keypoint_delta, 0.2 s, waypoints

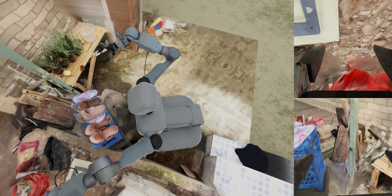R -357 861 655, -83 29 -49, -51 -2 86, 101. L -593 1159 -279, -34 94 -10, -19 -17 -97, 71. Camera 1307, 0 93 36, 100 0 0

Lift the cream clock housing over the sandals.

L499529474517505499522507488
